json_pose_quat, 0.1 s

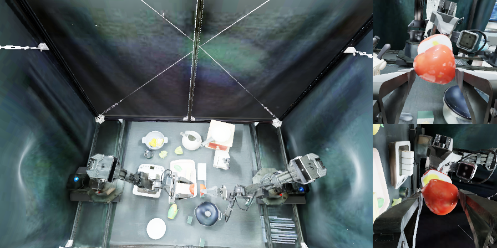R -56 -64 193, 0 99 -12, -14 11 98, 47. L -46 -9 175, -8 -99 6, -99 9 11, 49. Camera -227 52 1259, 45 -3 -89, 1 -100 3
{"right": {"position": [-0.056, -0.064, 0.193], "rotation": [0.049, -0.052, 0.745, 0.663], "gripper": 0.047}, "left": {"position": [-0.046, -0.009, 0.175], "rotation": [0.563, 0.493, -0.477, 0.462], "gripper": 0.049}}

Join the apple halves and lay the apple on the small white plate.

{"right": {"position": [-0.055, -0.055, 0.192], "rotation": [0.061, -0.064, 0.750, 0.656], "gripper": 0.040}, "left": {"position": [-0.048, -0.019, 0.179], "rotation": [0.573, 0.499, -0.469, 0.451], "gripper": 0.042}}
